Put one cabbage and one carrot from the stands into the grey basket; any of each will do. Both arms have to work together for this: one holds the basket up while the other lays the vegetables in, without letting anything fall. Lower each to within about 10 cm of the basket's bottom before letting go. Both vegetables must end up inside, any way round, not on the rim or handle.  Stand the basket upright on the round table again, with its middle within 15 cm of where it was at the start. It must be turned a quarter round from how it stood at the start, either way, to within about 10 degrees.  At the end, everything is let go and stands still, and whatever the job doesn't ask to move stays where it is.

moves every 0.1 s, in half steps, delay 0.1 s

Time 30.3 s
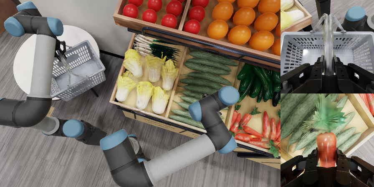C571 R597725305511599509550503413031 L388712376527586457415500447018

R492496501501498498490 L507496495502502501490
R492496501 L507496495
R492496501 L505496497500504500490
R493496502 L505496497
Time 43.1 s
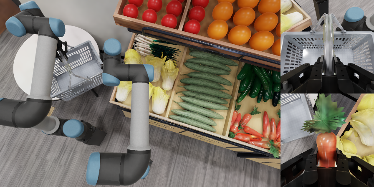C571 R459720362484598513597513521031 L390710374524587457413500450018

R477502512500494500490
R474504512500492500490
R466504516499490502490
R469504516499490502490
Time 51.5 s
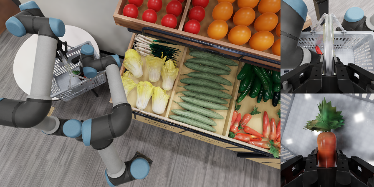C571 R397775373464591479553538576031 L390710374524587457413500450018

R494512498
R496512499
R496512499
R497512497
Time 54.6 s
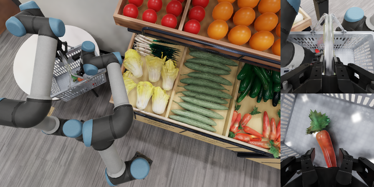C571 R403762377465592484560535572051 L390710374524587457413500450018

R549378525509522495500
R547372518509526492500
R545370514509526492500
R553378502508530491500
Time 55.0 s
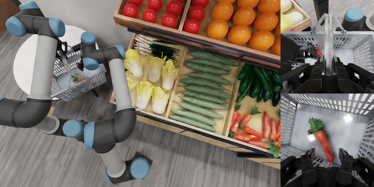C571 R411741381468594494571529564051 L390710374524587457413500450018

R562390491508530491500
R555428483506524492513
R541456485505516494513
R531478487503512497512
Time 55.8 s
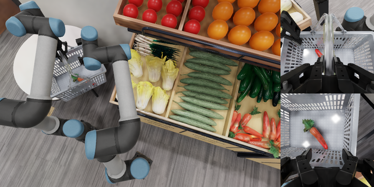C571 R425725377474597504585521549064 L390710374524587457413500450018

R523486488504508498500
R523488488503508497512
R526490488503508497512
R532490483501510498511
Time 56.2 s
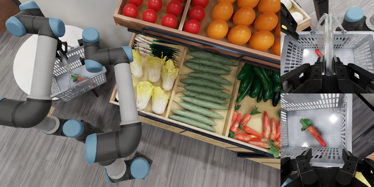C571 R429724375476597506587519545075 L390710374524587457413500450018

R532490483503510497500
R531490481503510497500
R531490481503510497500
R532490480501510498500
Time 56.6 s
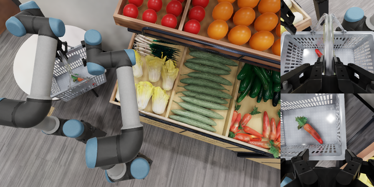C571 R434723372478597508590517541076 L390710374524587457413500450018

R532490483501510498500
R522492489501508498500
R521496487503508497505
R524496483503508497505
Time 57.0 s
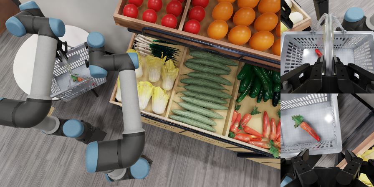C571 R438722369480597509592516536076 L390710374524587457413500450018

R531496479503508497505
R531496481501508498500
R529496480501510498500
R532496480501510498500
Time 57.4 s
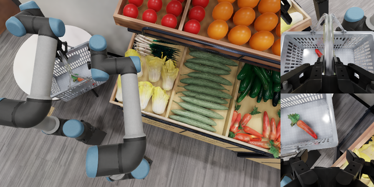C571 R443723366482598511594514532081 L390710374524587457413500450018

R531496479503510497500
R532498480503508497500
R528500479503510497500
R529500480501508498500
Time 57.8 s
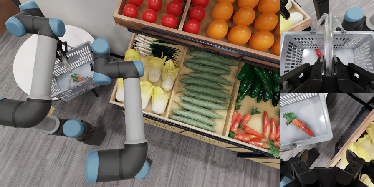C571 R448723362484598512595512527081 L390710374524587457413500450018

R528502479501510498500
R528502479501508498500
R528502476501508498500
R529502477501508498500
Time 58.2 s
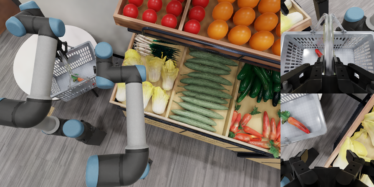C571 R453724359486598513597511523081 L390710374524587457413500450018

R529502477501508498500
R528502479503510497500
R520500485501506498500
R520502485501506498500
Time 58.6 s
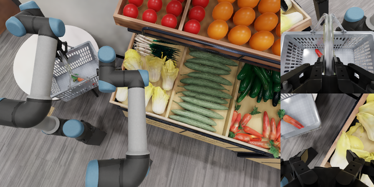C571 R457725355488598514598510518081 L390710374524587457413500450018

R522502482501506498500
R526504478501508498500
R528504479501508498500
R528504479501508498500
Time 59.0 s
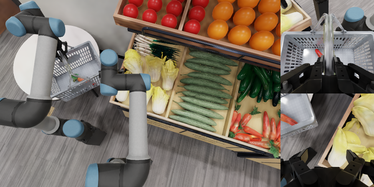C571 R461726352489598514598509515081 L390710374524587457413500450018

R529504477501508498500
R528502476501510498500
R528504479501508498500
R520502485501506498500
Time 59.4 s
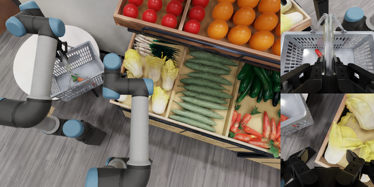C571 R465727348491598515599508510081 L390710374524587457413500450018

R520502485501506498500
R522502482501508498500
R528504476500508497500
R528504479500508497500
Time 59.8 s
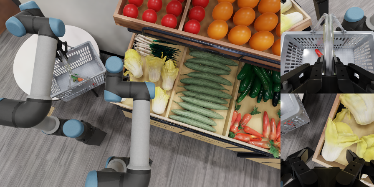C571 R469728345492598515600507506081 L390710374524587457413500450018

R526504478503508497500
R526506478503508497500
R528506476501508498500
R528506479500508497500
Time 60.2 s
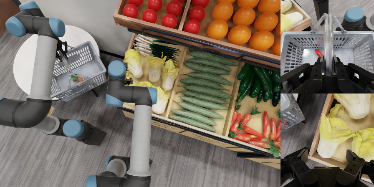C571 R473729342495599516600505502081 L390710374524587457413500450018

R521502484501506498500
R520502482501506498500
R521504481501508498500
R526506478501508498500
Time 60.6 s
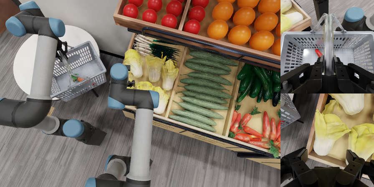C571 R477730338496599516600504499081 L390710374524587457413500450018

R526506478501508498500
R528504479501508498500
R526506478501508498500
R526506478501508498500
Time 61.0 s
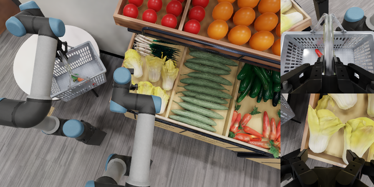C571 R482732335498599516600503494081 L390710374524587457413500450018

R526506478501508498500
R520502485501506498500
R520504485501506498500
R521508484501506498500
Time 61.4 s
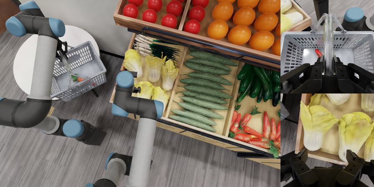C571 R485733332499599517600503491081 L390710374524587457413500450018

R525512479500508497500
R525512479500508497500
R525512479501508498500
R526512478501508498500
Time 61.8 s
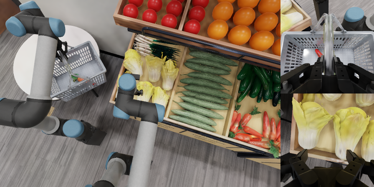C571 R489735328501599516599501486081 L390710374524587457413500450018

R525512479501508498500
R518508484
R519512487
R519516487501504498500
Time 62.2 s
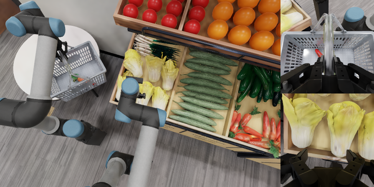C571 R493737325502599516599501483081 L390710374524587457413500450018

R521520484501506498500
R521520484501508498500
R521520484500506500500
R520518485500506500500
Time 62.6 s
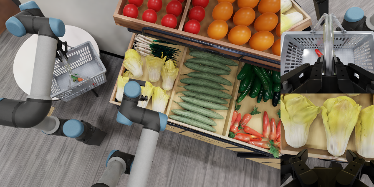C571 R497741323503599516598500479081 L390710374524587457413500450018

R517516486
R513510490
R510512490501502498500
R509512492
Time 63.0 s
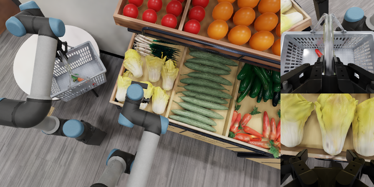C571 R499744321504599516598500478081 L390710374524587457413500450018

R509514492501504498500
R511512493
R509512495
R509510495502502501500
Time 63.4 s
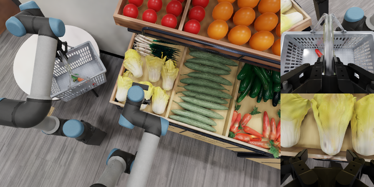C571 R501746320504599516597499477081 L390710374524587457413500450018

R507510495
R508508494502504501500
R505508494
R507506495
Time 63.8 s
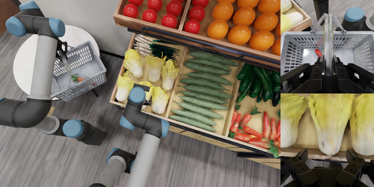C571 R502748319504599516597500475081 L390710374524587457413500450018

R505506497
R505504497
R503504497
R503504497
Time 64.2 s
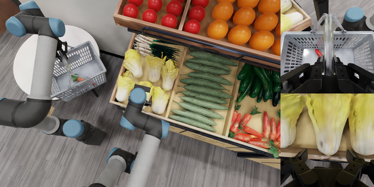C571 R502749319504599516597500475081 L390710374524587457413500450018

R503504497
R505504497501502498500
R505504497
R505504497
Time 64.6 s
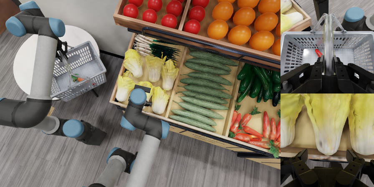C571 R503750318504599516597500475081 L390710374524587457413500450018

R503504497
R503504497
R503504497
R504502498
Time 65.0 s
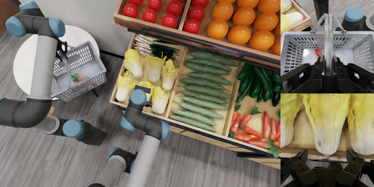C571 R503751318505599516597500474081 L390710374524587457413500450018

R504502498500502500500
R503502497
hold
hold
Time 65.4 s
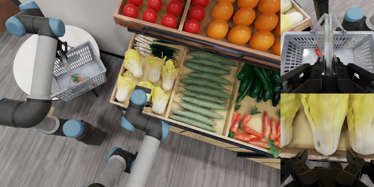C571 R504751317505599516597500474081 L390710374524587457413500450018

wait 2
R500510503
R499522504500502500500
R498532506
R496534505500504500500
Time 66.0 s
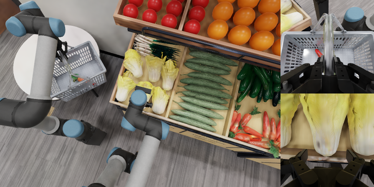C571 R504754318505599516596500473081 L390710374524587457413500450018

R496530505
R496530505
R499528504
R499528504
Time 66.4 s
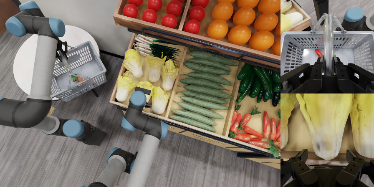C571 R503760319505599516596500472081 L390710374524587457413500450018

R500524503
R500520503
R500518503
R500518503
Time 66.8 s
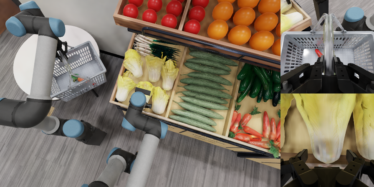C571 R503763319505599516596500472081 L390710374524587457413500450018

R500518503
R500516503
R500514503
R500512503
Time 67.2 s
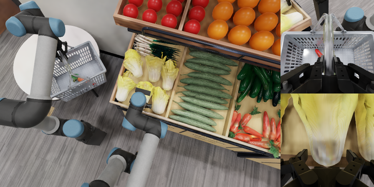C571 R503766320505599516596500472081 L390710374524587457413500450018

R499510502
R499510502
R500510500
R500510500
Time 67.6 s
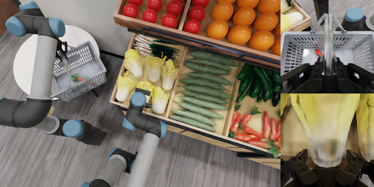C571 R503767320505599516596500472081 L390710374524587457413500450018

R500510500
R499510502
R500508503
R500508503
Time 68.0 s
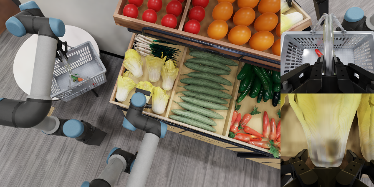C571 R504769320505599516596500472081 L390710374524587457413500450018

R500506500
R500506500
R500506500
R499508502
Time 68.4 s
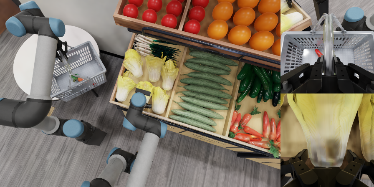C571 R504769320505599516596500472081 L390710374524587457413500450018

R500508500
R500508500
R502506501
R500508503
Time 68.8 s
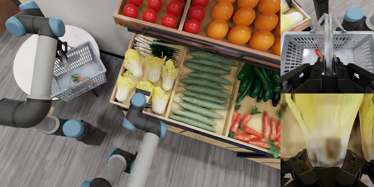C571 R504770321505599516596500472081 L390710374524587457413500450018

R499506502
R500504500500500500460
R500500500500500500460
R500500500500500500460
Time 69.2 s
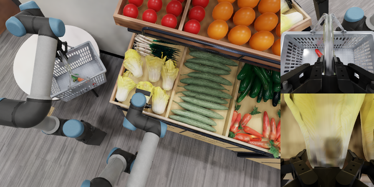C571 R504771321505599516596500472064 L390710374524587457413500450018

R500500500500500500460
R500500500500500500460
R500500500500500500460
R498500499500500500460
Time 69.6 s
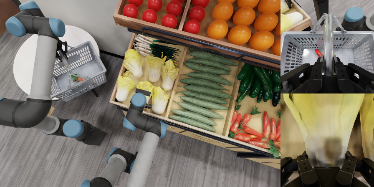C571 R504771321505599516596500472061 L390710374524587457413500450018

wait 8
R500462500
R500424500
R500394500
R500394500
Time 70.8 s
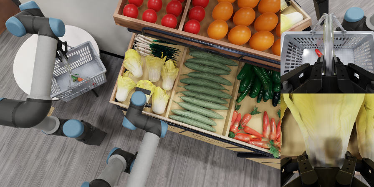C571 R504761320505599516596500472061 L390710374524587457413500450018

R500394503
R500392503
R492394509500498500490
R484396516500496500490
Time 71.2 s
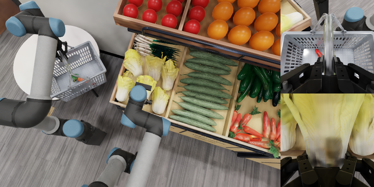C571 R503742321505599516596500472061 L390710374524587457413500450018

R463404532501490498490
R449410543503486500490
R460446532503488500490
R484476516
